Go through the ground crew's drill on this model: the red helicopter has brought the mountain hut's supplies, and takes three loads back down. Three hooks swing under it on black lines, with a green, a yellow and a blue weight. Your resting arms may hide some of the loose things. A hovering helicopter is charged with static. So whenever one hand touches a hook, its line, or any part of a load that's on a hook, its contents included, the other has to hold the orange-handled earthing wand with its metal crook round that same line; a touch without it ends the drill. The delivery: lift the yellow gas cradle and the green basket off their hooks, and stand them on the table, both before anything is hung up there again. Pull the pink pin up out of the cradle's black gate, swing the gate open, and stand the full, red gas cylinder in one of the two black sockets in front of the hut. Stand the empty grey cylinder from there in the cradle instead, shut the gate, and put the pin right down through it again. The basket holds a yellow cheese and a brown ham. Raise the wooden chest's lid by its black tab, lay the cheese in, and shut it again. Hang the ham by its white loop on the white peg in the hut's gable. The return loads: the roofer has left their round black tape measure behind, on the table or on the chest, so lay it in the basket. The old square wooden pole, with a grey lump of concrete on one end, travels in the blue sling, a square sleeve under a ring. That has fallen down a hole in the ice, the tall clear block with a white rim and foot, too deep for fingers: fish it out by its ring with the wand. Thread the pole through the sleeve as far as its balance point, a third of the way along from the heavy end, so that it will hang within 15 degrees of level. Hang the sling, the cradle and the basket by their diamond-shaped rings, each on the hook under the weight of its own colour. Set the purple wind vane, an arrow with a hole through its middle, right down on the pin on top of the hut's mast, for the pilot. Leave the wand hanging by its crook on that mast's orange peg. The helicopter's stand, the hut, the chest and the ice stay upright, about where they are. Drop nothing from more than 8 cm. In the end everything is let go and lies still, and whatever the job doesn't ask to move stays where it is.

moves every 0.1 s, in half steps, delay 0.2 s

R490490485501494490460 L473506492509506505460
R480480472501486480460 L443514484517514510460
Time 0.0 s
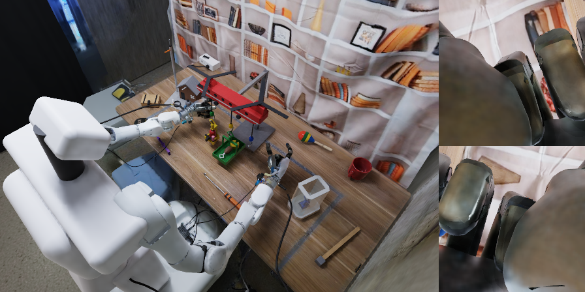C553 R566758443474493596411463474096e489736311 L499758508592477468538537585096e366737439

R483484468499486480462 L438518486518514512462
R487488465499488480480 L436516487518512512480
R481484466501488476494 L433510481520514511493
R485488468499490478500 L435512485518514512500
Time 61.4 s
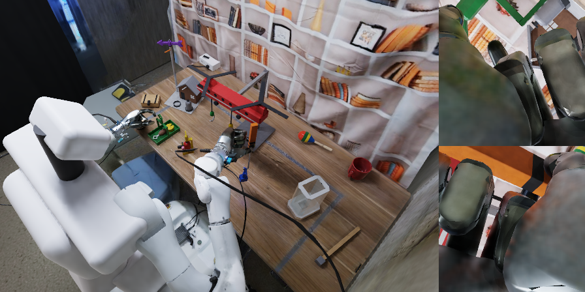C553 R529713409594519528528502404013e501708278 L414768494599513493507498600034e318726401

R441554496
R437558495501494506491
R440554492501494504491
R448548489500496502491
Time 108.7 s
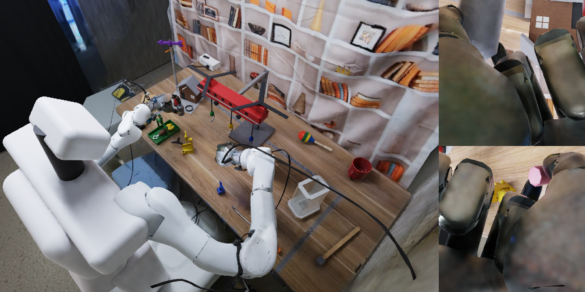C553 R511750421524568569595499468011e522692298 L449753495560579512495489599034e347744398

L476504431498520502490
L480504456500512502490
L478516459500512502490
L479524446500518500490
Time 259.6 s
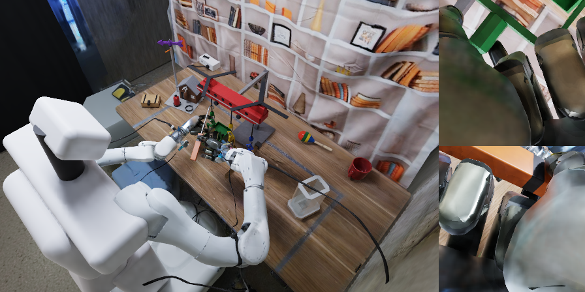C553 R478740439409496541493404474013e519705308 L492759474597526501500499600033e349743415

L444482502
L437480495495498491495
L430478489492498483495
L447488493494498487500
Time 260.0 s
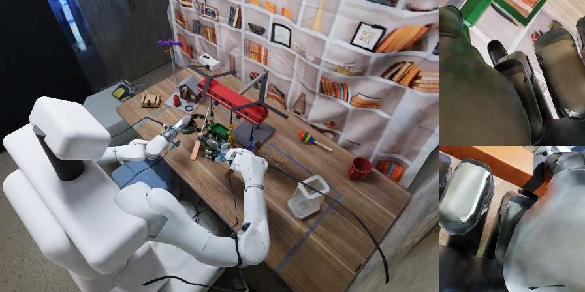C553 R478740439409496541493404474013e519705308 L479755473598521500500502600033e339739413

L448488489492498487500
L440478478490498483500
L451484482494498489500
L453484478492498487500
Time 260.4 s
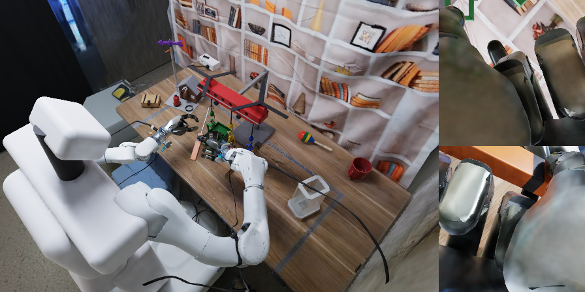C553 R478740439409496541493404474013e519705308 L470752470599512500499507600032e331735408

L446474471489496481500
L456482476492496487500
R502494516 L456484474490498487500
R504490532 L447474469487498482500
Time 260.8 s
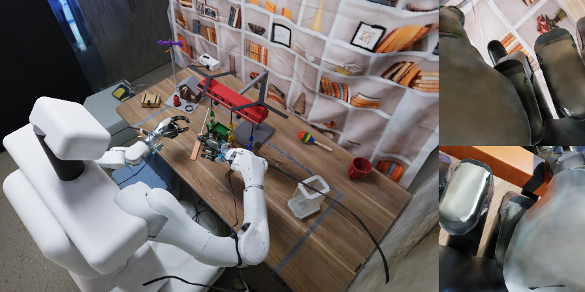C553 R478740439409496541493404474013e520705309 L461749465600502501499513599032e323730402

R504490528 L456480474490498487500
R487494520 L456484476488496487500
R470500514 L448474471488496484500
R467500511 L456482476490496487500
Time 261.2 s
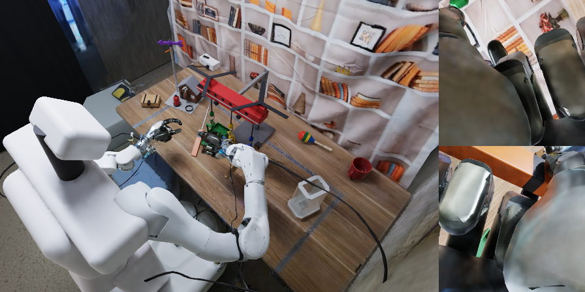C553 R478738445409496542492404475013e520706313 L451743458599490503500522597032e317724396

R462502503 L479494491495498495500e491488475
R454506500 L494496501e500498482
R456512500509498491491 L496496503
R468516500519500479491 L498496502
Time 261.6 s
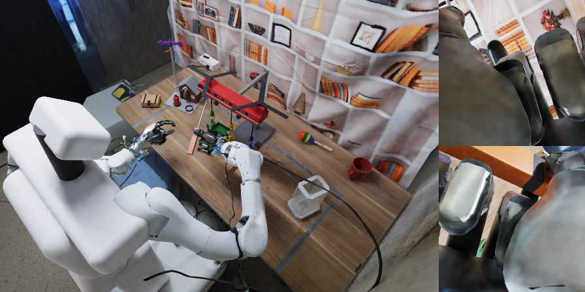C553 R472738446409497542492404474013e519708313 L447742456599486504500526597032e314721392

R476520501525502476491
R476522501525502478491
R476524501523504479491
R478526501523506479491
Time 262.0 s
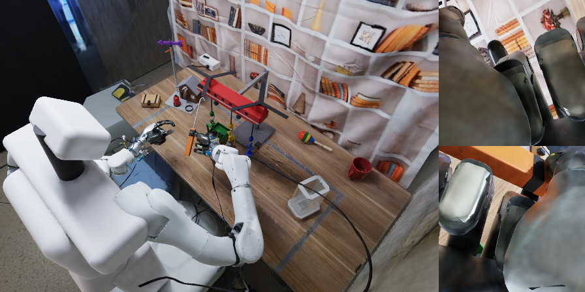C553 R469741448410506544474413459013e516711309 L447742456599486504499526597032e314721392

R478528501523506479491
R480528499523508479491
R482526498523510479491
R482526498522510481491
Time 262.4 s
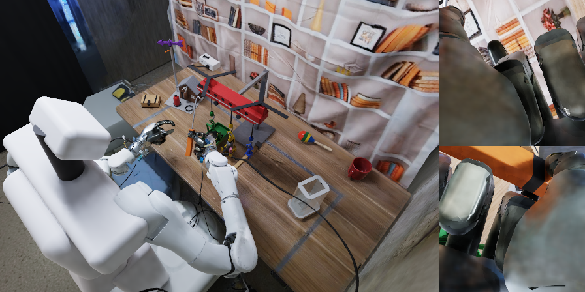C553 R468745450415514551456429446013e511715303 L447742456599486504499526597032e314721392

R482526498520510481491
R484522500521512479491
R484520500521514479491
R486522498520514481491
